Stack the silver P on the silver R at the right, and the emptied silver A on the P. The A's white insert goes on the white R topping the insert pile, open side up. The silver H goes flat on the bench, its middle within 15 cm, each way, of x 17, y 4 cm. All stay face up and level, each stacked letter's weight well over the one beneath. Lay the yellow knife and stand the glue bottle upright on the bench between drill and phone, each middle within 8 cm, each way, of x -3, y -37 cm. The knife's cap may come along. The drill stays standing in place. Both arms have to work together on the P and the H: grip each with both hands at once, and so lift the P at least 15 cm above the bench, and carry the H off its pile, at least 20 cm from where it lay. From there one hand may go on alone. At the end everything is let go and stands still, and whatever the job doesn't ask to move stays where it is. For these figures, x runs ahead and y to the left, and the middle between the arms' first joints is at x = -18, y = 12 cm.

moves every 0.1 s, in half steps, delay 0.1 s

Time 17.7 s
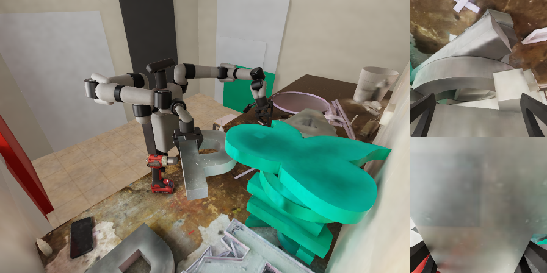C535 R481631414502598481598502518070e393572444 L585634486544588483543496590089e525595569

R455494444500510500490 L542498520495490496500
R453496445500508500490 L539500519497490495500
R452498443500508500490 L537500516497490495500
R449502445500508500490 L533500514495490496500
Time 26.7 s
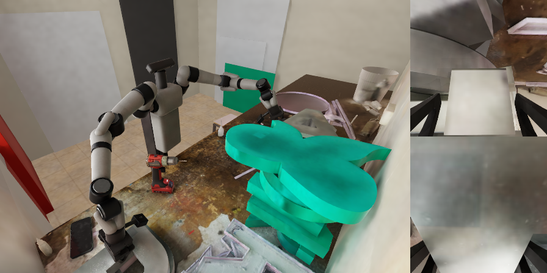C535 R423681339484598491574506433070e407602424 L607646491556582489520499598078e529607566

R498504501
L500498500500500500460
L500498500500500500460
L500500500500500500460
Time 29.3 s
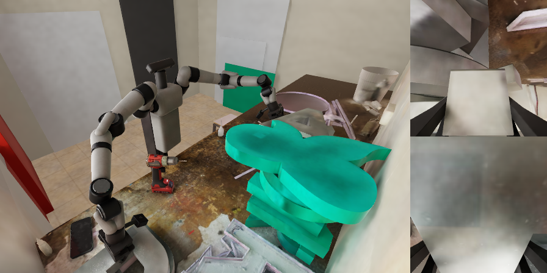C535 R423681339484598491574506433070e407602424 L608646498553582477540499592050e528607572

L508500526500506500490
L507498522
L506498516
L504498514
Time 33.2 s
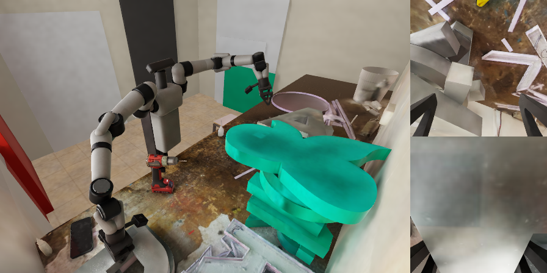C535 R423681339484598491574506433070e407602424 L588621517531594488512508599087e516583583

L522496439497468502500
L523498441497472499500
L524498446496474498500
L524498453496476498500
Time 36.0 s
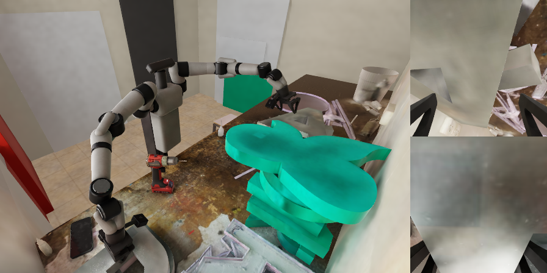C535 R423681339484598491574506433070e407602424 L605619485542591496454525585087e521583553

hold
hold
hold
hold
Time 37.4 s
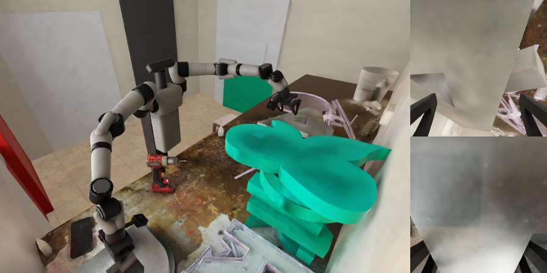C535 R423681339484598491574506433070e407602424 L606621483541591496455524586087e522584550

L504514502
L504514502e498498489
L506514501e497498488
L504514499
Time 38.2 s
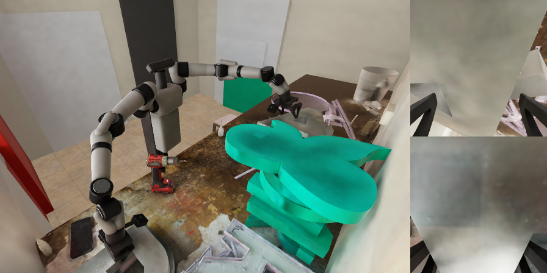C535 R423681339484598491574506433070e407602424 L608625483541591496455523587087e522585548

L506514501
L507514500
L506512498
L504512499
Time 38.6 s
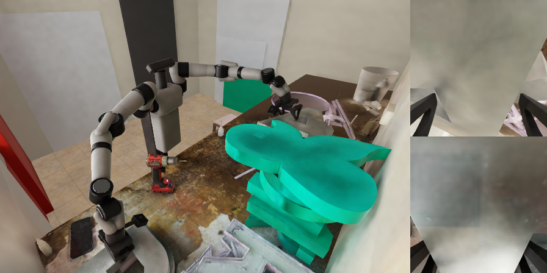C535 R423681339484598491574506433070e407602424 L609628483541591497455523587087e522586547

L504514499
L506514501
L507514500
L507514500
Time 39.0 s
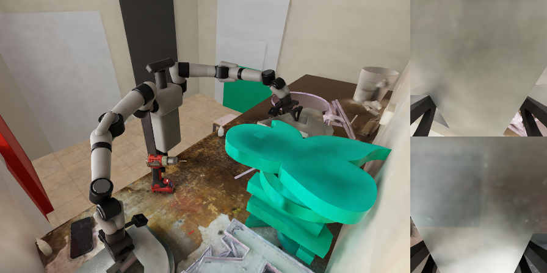C535 R423681339484598491574506433070e407602424 L610630483541591497455523587087e522587546

L504512499
L502508499
hold
hold
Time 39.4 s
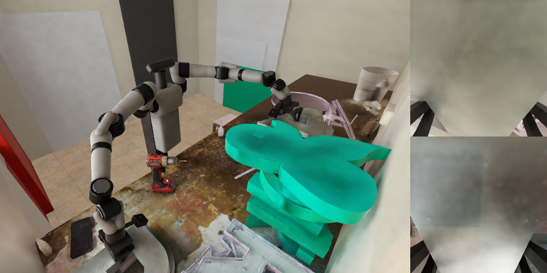C535 R423681339484598491574506433070e407602424 L611631483541591497455523587087e523587546

hold
R500500500500500500521 L500502500502500499460
R500500500500500500521 L500502500502500499460
R500500500500500500519 L501502502501500502460
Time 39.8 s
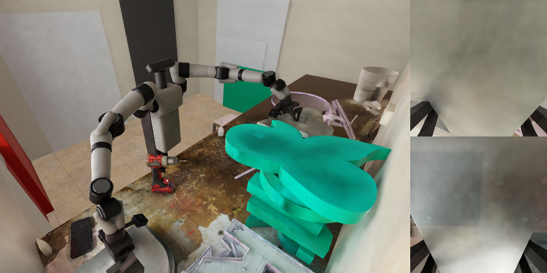C535 R423681339484598491574506433079e407602424 L611631483541591496456523587079e523588546

L501502502501500502460
L498502501500500500460
hold
hold
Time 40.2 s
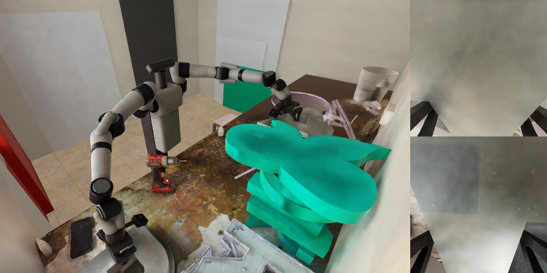C535 R423681339484598491574506433089e407602424 L611631483541591496456523587079e523588545

R500492500
R501482502
R498460501 L501486502
R500438500 L501470502
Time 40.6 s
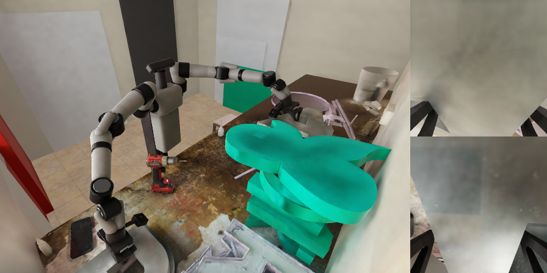C535 R423680339483598492574507433090e407601424 L611631483541591496456523587079e523588545

R504428507497496499500 L502452511498500497490
R511430517497490499500 L503436515498500494490
R523442530500484500500 L508418526497500492490
R526448538502478499500 L512410535496498493490
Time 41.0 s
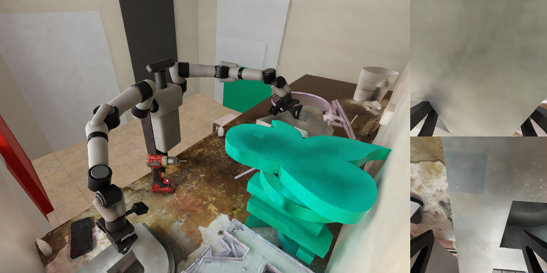C535 R426668342483598491578507437090e403594427 L611627484541591497457522588079e522586546

R528458546502474499500 L502418547494502494490
R530460548502474499500 L492430553497506495490
R531462549502474499500 L475446556499516496490
R531462549500472500500 L461456550498524497490
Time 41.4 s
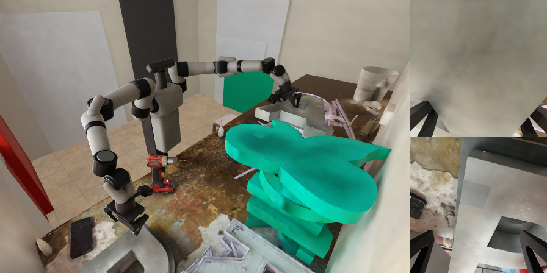C535 R433660352486598489588508454090e397588431 L609616493541591494461523589079e520581554

R532464551500472500500 L453460548497528495490
R531464549503472501500e471486515 L456462549495526496490
R531466549503472501500e473490513 L452468547495528496490
R525474551503474501500 L449470542495532496490e475494574
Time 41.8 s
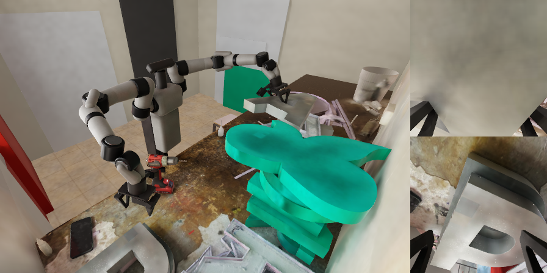C535 R442651362489599487596507474090e392584435 L599614502538592487480522595079e516577569

R521486556504474502500 L445474537497534495490e476498569
R528476553502472499500 L445480537496532498490
R533466553501472497500 L443486533497532499490
R532466551500474500500 L441486527496534498490
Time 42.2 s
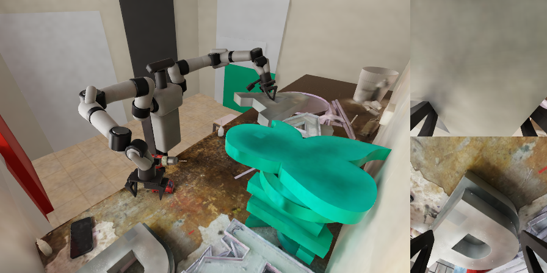C535 R448647374491599487600508494090e389582437 L587613509533592478504522598079e512577581

R531472554502474499500 L439486520496534498490
R533474557502472499500 L436484516496534498490
R532472555501474497500 L435488510496534498490
R532472555501474497500 L434490506496534498490e482504534
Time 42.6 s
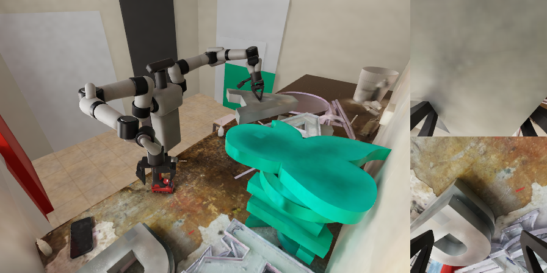C535 R456642385495599487599507514090e388580439 L573614513525592471529522593079e507576588

R531472554501474497500 L435494500496532498490e487506531
R531474554501474497500 L436500495496530498490
R533472557501476497500 L438504491499528498490
R536472558501476497500 L438498484496528498490
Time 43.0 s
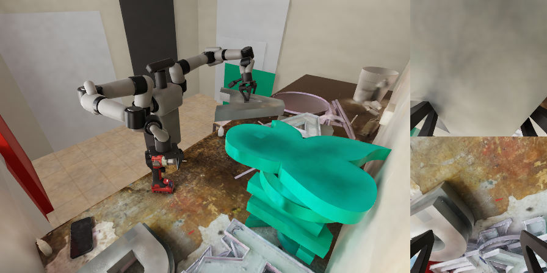C535 R462636396499599486595505532090e387578440 L559616513518592466550522584079e504577593

R537472559499476496500 L439496478496526498490
R536472558498476494500 L441500477497524499490
R536472560498476494500 L447500475496520498490
R537472559498476494500 L451502473496518498490
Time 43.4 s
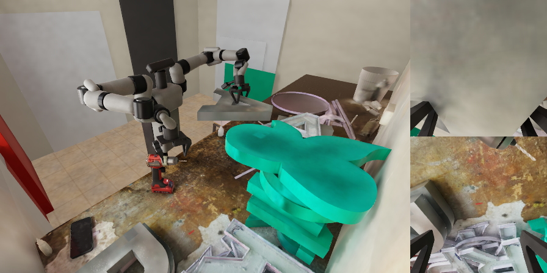C535 R469631407504599486588503547090e387577441 L546619509511592463564522573079e503577595

R536472560500476493500 L456498474496516498490
R536472560500478493500 L462498472496514498490
R534474561499480491500e503502491 L465498470496512498490e513510498
R535474563499478491500e505504489 L468498471497512499490e515510497
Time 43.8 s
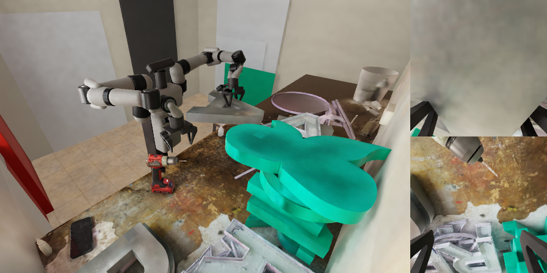C535 R476625419511598486579500561090e388576441 L537621504506592462573522565079e503577595

R526488560502482496500 L469504475498510501490
R524494554501482497500 L476504478499508498490
R534482564498478494500 L476500475498508497490
R535476566499480491500 L476500475499506498490
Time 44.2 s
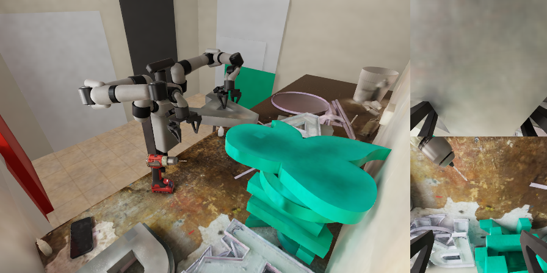C535 R482622431517598487569498572090e390577439 L531623500503592462577522560079e506578594

R532476563499480491500 L480502477499506498490
R531478561501480490500 L480498477498506497490
R532480558501482490500 L481498479498506497490
R528482556499482491500 L484498480
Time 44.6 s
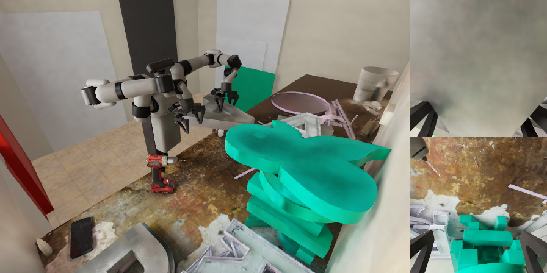C535 R488618443523597488558496581090e393576438 L526624496501592461579523556079e507579592

R526484553500482493500 L484500480499504498490
R525484548500484493500 L484498480499506498490e514510493
R523486545500486493500 L490494485e511508495
R520486544500486493500 L496492491
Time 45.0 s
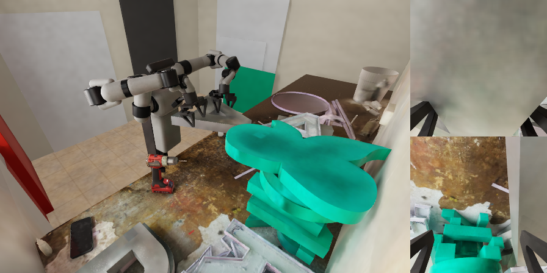C535 R492615452528595491548494587090e397576436 L523625493500592462581522554079e509580591

R518486538498488494500 L502494496
R519488535498488494500 L502492496
R518490534498488494500 L502492496
R517490532501488494500 L502492496
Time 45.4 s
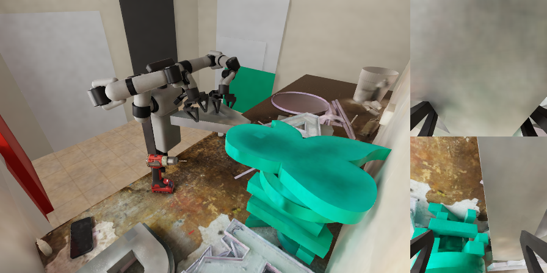C535 R496613459532594492540494591090e401576435 L523625493500592462582523553079e510581590

R516490530501490494500 L502492496
R513492527499492496500 L501494497
R509494520501494497500e507488507 L501494497
R508494516501494497500e504488509
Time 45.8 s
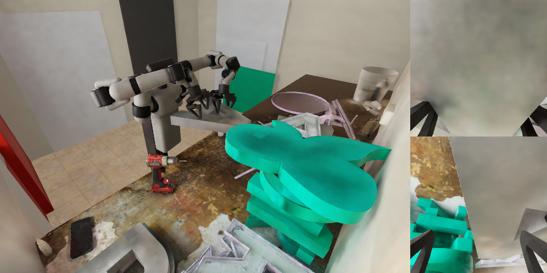C535 R498611464535594494534493594090e404576434 L523625492500592461581522554079e510580590

R508492512
R507494514501496497500
R506496513501496497500
R506498513501494497500
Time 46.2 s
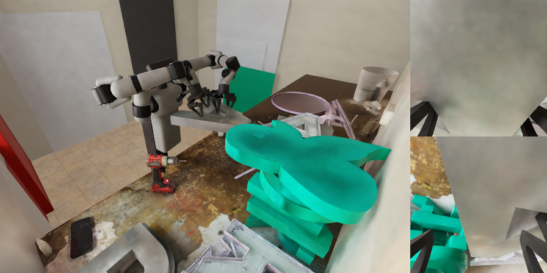C535 R499611466536593494531494595090e405575435 L523625492500592461582522553079e510580590

R507496514
R505496511
R503498505
R502498503
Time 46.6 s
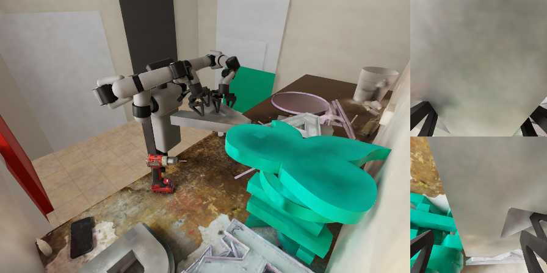C535 R500611468537593495529494595090e406575435 L523624492500592461582522553079e510580590

R502498503
R502498503
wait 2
R503502501
R506506498502498499500
R506510498
R507512500
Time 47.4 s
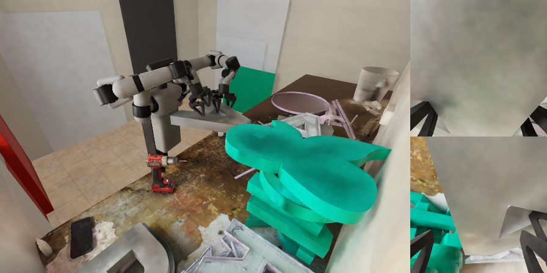C535 R501610468538592495529493596090e406575435 L523624492500592461582522553079e510580590

R506514498
R507514500504498502500
R506516498
R506516498
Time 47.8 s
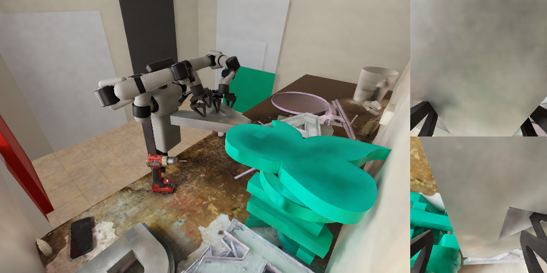C535 R502612468538592496528492596090e408576434 L523624492500592461582522553079e510580590

R505514497
R504516499
R504518499
R503518501
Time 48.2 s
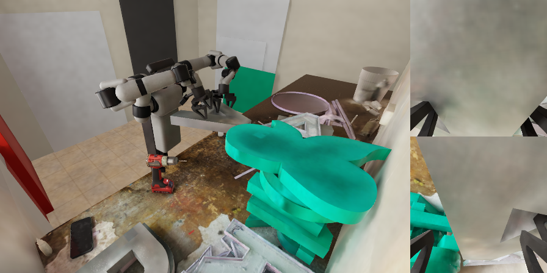C535 R503614467538592496528492596090e409577433 L523624492500592461582522553079e510580590

R504518502
R504518502
R504518502
R503518501
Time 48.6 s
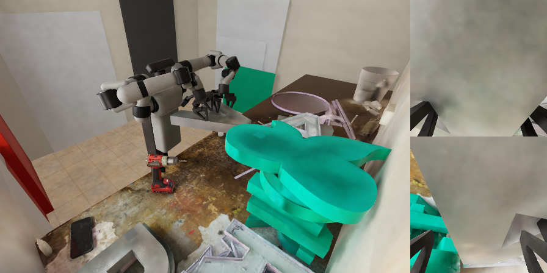C535 R504616467538592496528492596090e410578432 L523624492500592461582522553079e510580590

R503518501
R501518502
R504516502
R504518502
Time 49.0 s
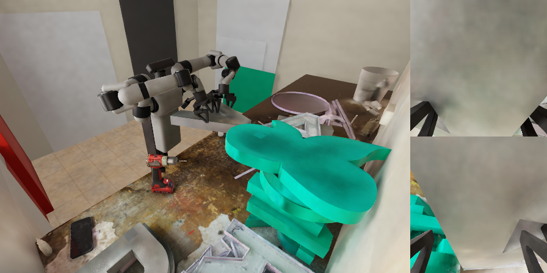C535 R505619467538592496528492596090e410579432 L523624492500592461582522553079e510580590

R504518502
R501518502e504498502
R502518503e504498502
R504514499
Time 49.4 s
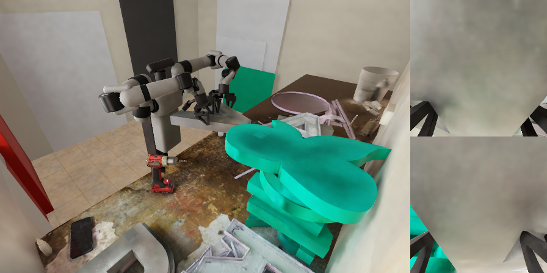C535 R506622468537593498527491596090e411580431 L523625492500592461582522553079e510580590

R506510498
R506514498
R504516499
R501512502
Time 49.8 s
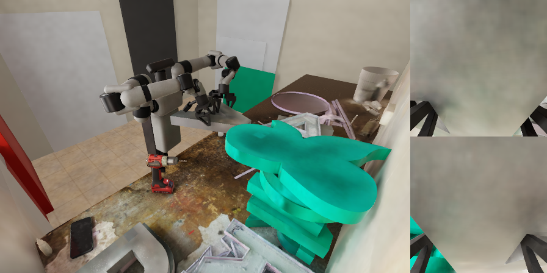C535 R507623467538592496527492596090e412580431 L523625492501592461582522553079e510580590

R498508501
R498506501
R498504501
R498504501
R498504501
R498504501
hold
